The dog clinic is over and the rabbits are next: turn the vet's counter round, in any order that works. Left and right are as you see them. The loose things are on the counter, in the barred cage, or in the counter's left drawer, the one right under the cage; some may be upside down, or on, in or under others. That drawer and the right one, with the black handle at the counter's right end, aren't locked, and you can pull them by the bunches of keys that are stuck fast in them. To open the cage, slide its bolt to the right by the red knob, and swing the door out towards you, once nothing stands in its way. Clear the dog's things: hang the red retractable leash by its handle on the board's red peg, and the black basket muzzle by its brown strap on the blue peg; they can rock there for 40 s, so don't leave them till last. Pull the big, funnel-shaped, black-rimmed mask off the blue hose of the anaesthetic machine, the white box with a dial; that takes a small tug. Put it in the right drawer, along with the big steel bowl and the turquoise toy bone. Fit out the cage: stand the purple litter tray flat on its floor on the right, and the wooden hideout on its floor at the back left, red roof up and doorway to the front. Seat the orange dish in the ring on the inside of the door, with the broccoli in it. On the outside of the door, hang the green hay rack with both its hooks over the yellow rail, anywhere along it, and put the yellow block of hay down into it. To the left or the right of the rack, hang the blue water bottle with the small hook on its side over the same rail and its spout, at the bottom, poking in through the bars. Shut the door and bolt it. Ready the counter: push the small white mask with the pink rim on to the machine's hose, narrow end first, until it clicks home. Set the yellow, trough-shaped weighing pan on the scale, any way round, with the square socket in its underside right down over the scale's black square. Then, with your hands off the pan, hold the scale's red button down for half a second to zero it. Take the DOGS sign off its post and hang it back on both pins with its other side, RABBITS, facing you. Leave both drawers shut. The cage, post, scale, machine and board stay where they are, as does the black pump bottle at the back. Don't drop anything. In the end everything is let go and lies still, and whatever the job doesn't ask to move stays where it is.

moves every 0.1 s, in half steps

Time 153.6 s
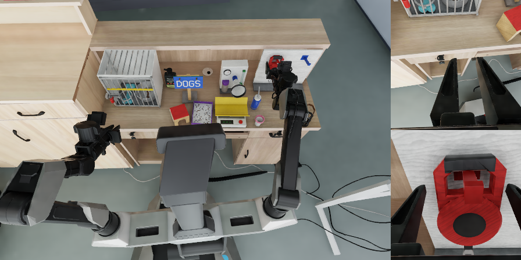C563 R596700445501501600600506499081 L419684350510555583600496491019

R508498426494502502500
R510494449
R520500453486506503500
R531514444475508506500
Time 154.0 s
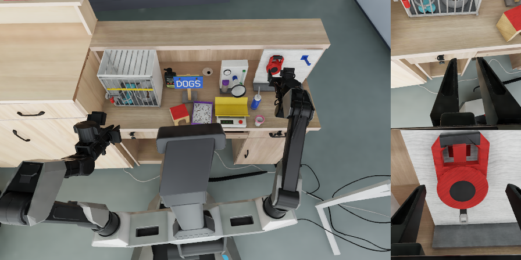C563 R598702434503509600600507496081 L419684350510555583600496491019

R525506458482508505500
R531504462480508504500
R536518457471510508500
R542520449467514507500
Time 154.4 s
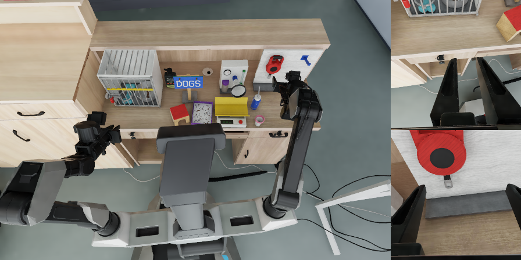C563 R604706425508528596599510489081 L419684350510555583600496491019

R546516448467514507500
R544516447467514507500
R546516450467514507500
R546518450467514507500
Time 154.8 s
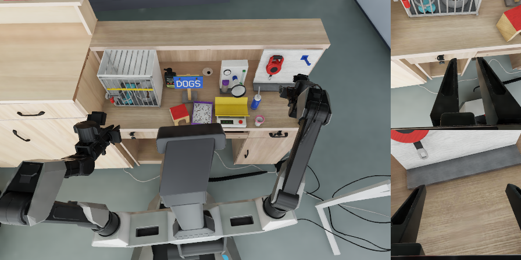C563 R612712415513552584597512478081 L419684350510555583600496491019

R546518450467514507500
R546516452467514507500
R546516452467512505500
R548518452467512505500
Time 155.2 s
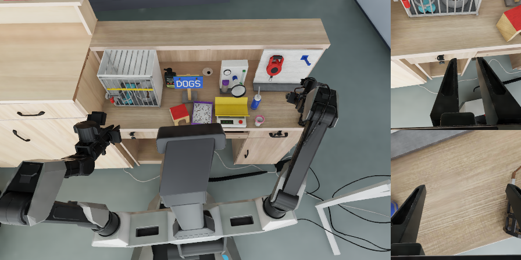C563 R619718404516572568594510467081 L419684350510555583600496491019

R548520450467514507500
R546522450467514507500
R546524452467514505500
R530514472480508502500
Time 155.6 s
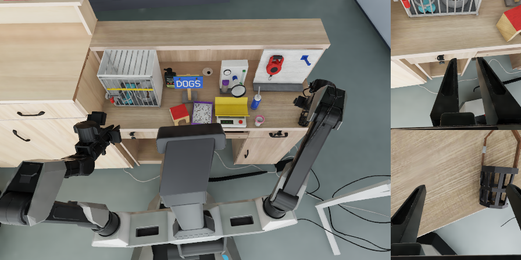C563 R627721395518585549590506457081 L419684350510555583600496491019

R526516474482506505500
R524520470480508504500
R526520470482508505500
R520516478486506503500
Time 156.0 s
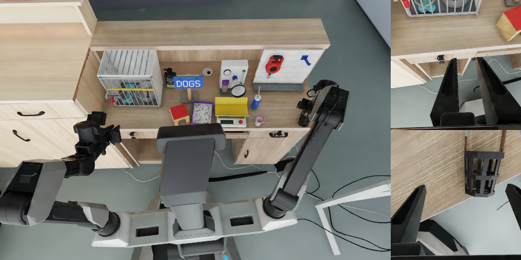C563 R631724390517591538588503453081 L419684350510555583600496491019

R518512481488504503500
R513510485490504503500
R513510485490504501500
R513512485490504501500
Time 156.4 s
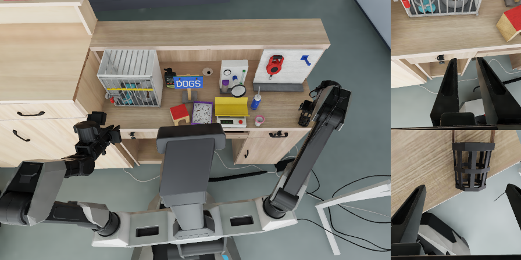C563 R633725387516594531587501451081 L419684350510555583600496491019

R511510487492504501500
R513510487492504501500
R511510487492502501500
R509508491494502502500
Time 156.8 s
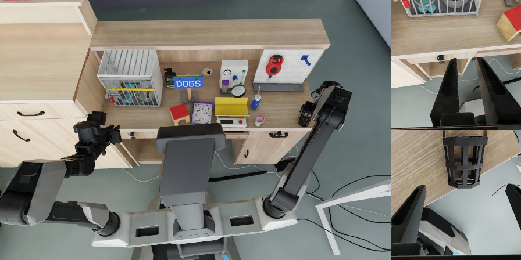C563 R635726385516595527586500449081 L419684350510555583600496491019

R504506494
R502504498
R502502498
R502502498
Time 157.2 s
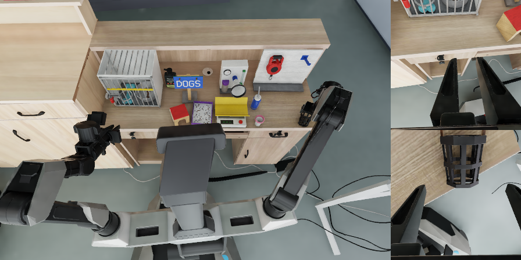C563 R635727385515595526586500449081 L419684350510555583600496491019

hold
hold
hold
hold
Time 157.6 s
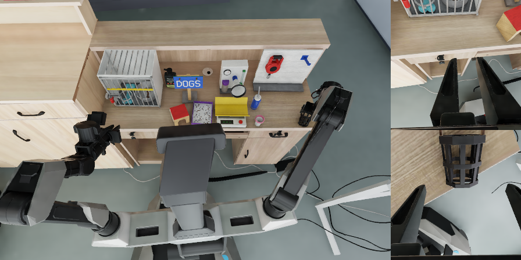C563 R635727385515595525586500449081 L419684350510555583600496491019

hold
hold
hold
hold
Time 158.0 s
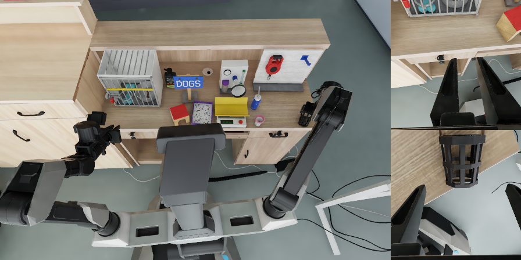C563 R635727385515595525586500449081 L419684350510555583600496491019

hold
hold
hold
hold
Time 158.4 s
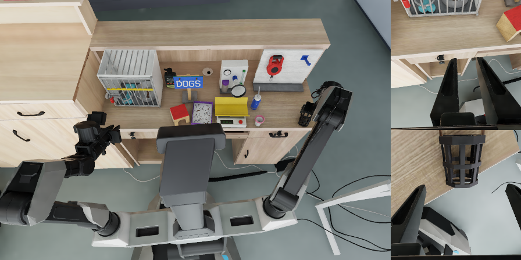C563 R635727385515595525586500449081 L419684350510555583600496491019

hold
hold
hold
hold
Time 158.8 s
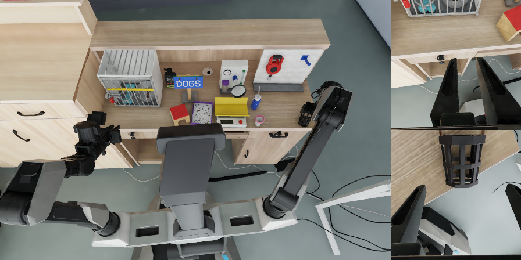C563 R635727385515595525586500449081 L419684350510555583600496491019

hold
hold
hold
hold
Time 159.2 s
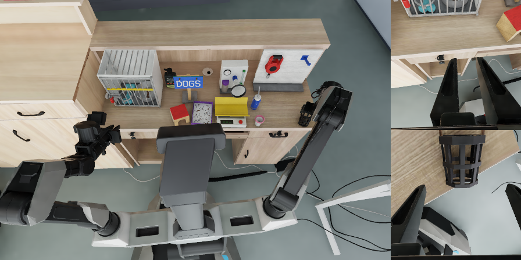C563 R635727385515595525586500449081 L419684350510555583600496491019

hold
hold
hold
hold
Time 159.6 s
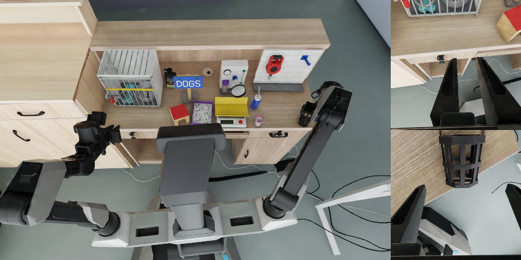C563 R635727385515595525586500449081 L419684350510555583600496491019

hold
hold
hold
hold
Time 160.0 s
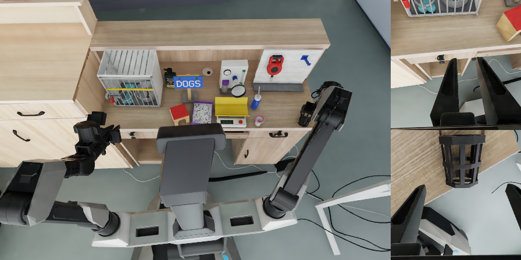C563 R635727385515595525586500449081 L419684350510555583600496491019

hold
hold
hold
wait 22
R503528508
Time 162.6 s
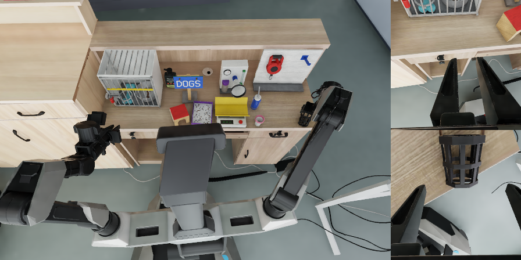C563 R636727385516595525586500449081 L419684350510555583600496491019

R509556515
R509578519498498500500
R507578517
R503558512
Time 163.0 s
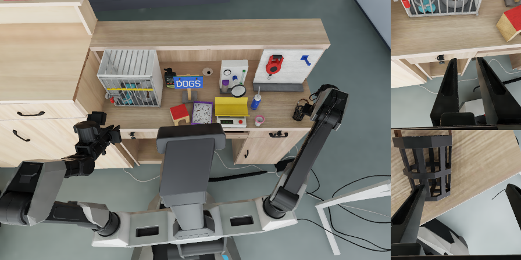C563 R639736390517594528586499449081 L419684350510555583600496491019

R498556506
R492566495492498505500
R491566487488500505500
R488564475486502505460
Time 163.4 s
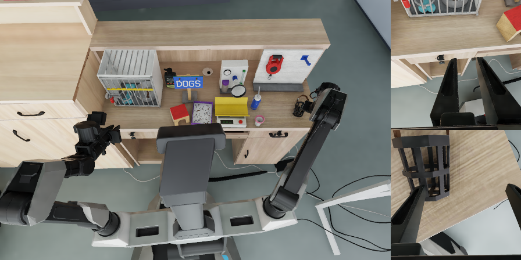C563 R641736394518593532586500450074 L419684350510555583600496491019

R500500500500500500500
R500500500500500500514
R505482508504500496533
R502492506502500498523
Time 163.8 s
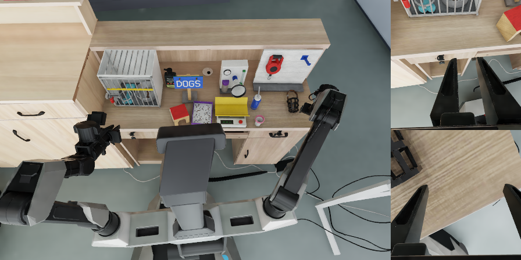C563 R640738393518594530586500449078 L419684350510555583600496491019

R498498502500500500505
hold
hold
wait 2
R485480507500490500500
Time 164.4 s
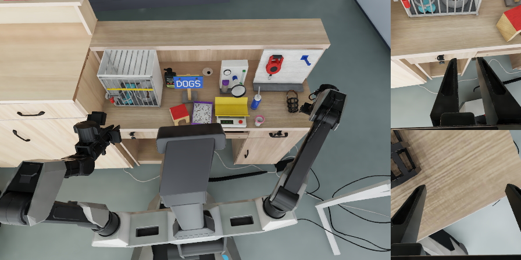C563 R640738392518594530587500450080 L419684350510555583600496491019

R469462514500480502500
R458452527500470502500
R455450538502466502500
R461464541500470502500
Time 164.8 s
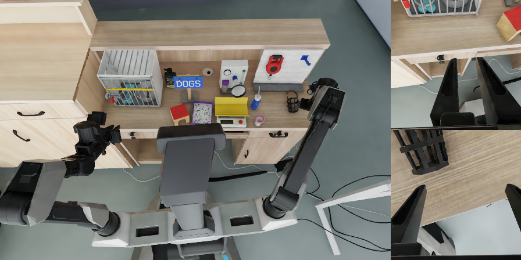C563 R633730397510594531595500467080 L419684350510555583600496491019

R469480534498474500500
R476490530498478500500
R481500516498486502500
R485500515498488502500
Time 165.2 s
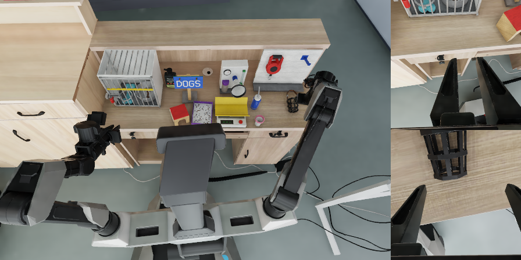C563 R629727402507595531598499480080 L419684350510555583600496491019

R485498513498488502500
R487498515500490500500
R485500513498490500500
R485500513498490502500
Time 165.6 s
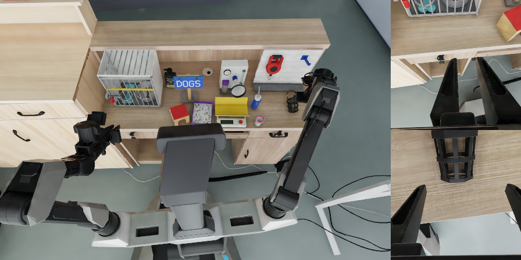C563 R627726404505595531599499486080 L419684350510555583600496491019

R487500513498490502500
R491502507500492502500
R494504504
R496504502
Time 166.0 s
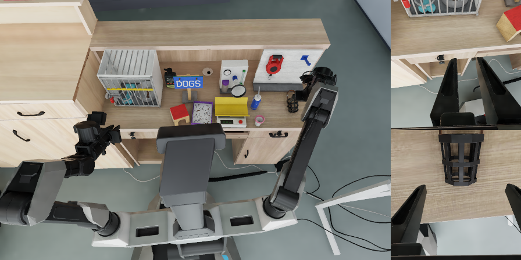C563 R626726405503595530599500490080 L419684350510555583600496491019

R496502502
R496502500
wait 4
R499522508
R501544516
R499562518498502500500
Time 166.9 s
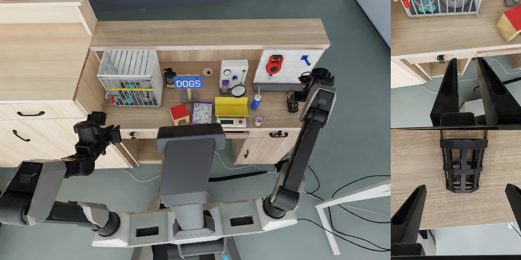C563 R626730407503595531600500491080 L419684350510555583600496491019

R499570516
R499568516
R501562514
R501544508
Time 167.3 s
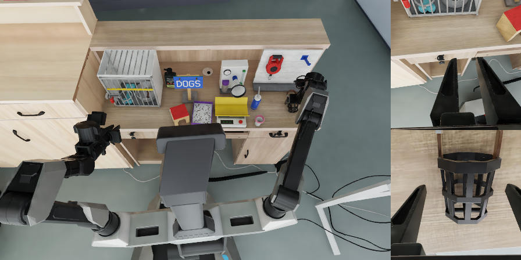C563 R626741411503595531600500491080 L419684350510555583600496491019

R502534504
R502530504
R502520502498502500460
R500514498498502500460
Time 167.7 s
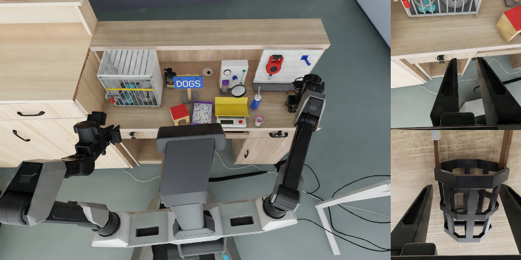C563 R626745412503595531600500491059 L419684350510555583600496491019

R500506496498502500460
R502500498500502500460
R502500498500502500460
R502502498500502500460
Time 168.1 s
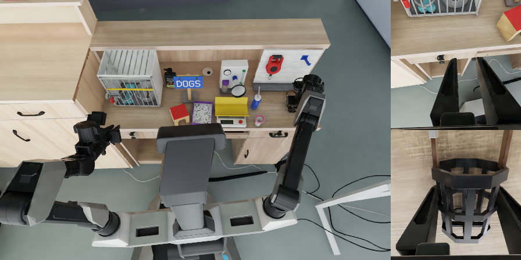C563 R626745412503595531600500490052 L419684350510555583600496491019

R502476498
R502450498
R502458500
R505472508
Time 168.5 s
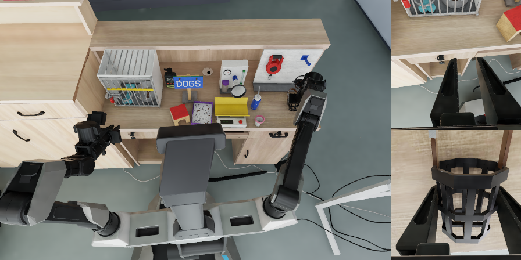C563 R625740412503595530599500490052 L419684350510555583600496491019

R504490504
hold
hold
hold
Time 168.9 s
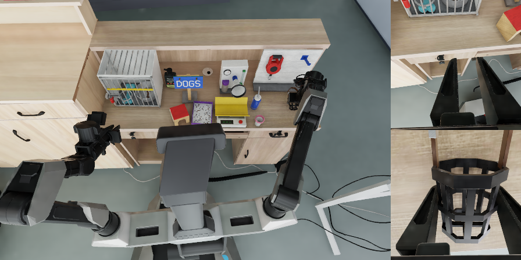C563 R625739412503595531599500490052 L419684350510555583600496491019

hold
R502496502504500498490
R504492504510500499490
R504482504518498499490
R507468509528498498490
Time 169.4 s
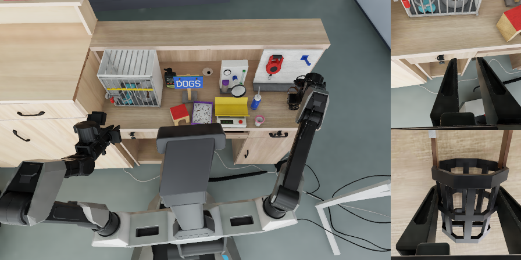C563 R626739413503592539600500491052 L419684350510555583600496491019

R509458507534500497490
R509456507536500497490
R509456507538498497490
R509458509540498497490
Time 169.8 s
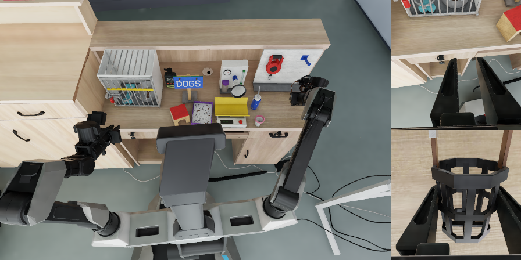C563 R627733416504579562600501492052 L419684350510555583600496491019

R509462507538498499490
R510464505538498499490
R511466507538498497490
R511468507538500497490
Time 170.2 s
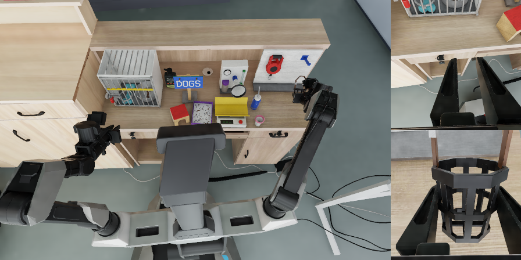C563 R629725418504558581600501494052 L419684350510555583600496491019

R509470509538500499490
R507472509536498499490
R505478508536496497490
R505478508536496497490
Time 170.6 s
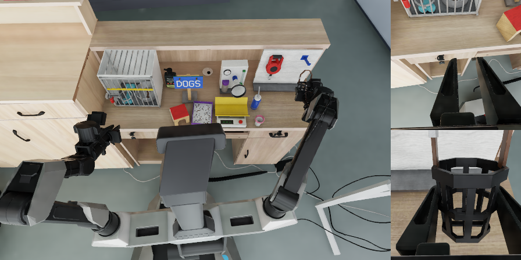C563 R630717421503532595600500496052 L419684350510555583600496491019

R503478508536498497490
R503478508534498497490
R499480510532496497490
R499480512532496499490
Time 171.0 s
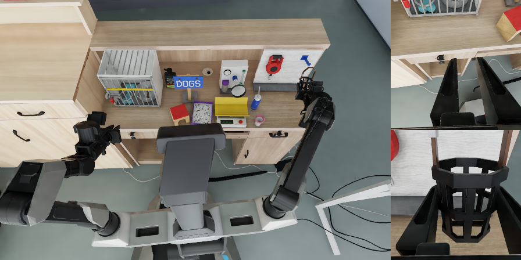C563 R630710424502508600600500498052 L419684350510555583600496491019

R501490508518498499490
R500504502
R498504500
hold
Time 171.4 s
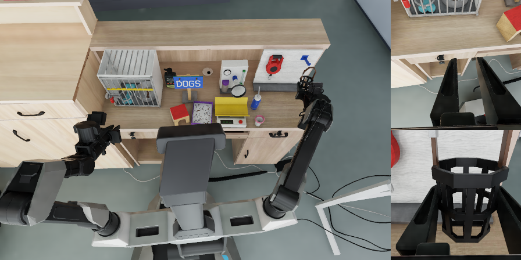C563 R631711424502503600600500498052 L419684350510555583600496491019

hold
R501500516
R499500534
R499500542502498500490
R494502544
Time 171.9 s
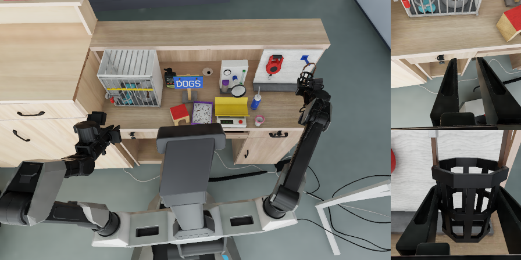C563 R631709430501502600600499499052 L419684350510555583600496491019

R496506544500498500490
R499508542
R498506526
R496514520
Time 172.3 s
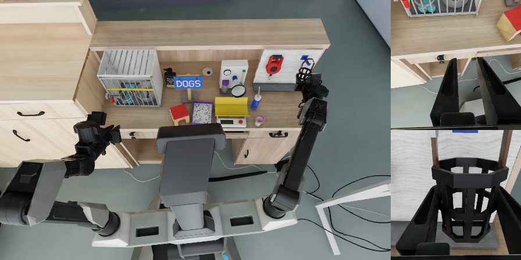C563 R631710437501502600600499499052 L419684350510555583600496491019

R498518520
R496518520
R497518514
R497518510
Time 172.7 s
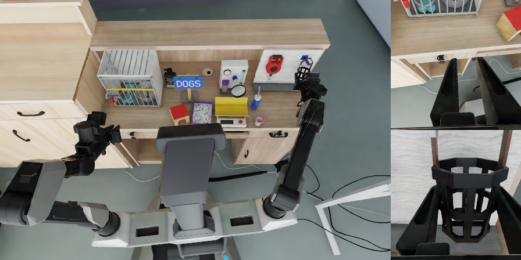C563 R631712440501502600600500499052 L419684350510555583600496491019

R499518508
R498518506
R498518506
R498514506
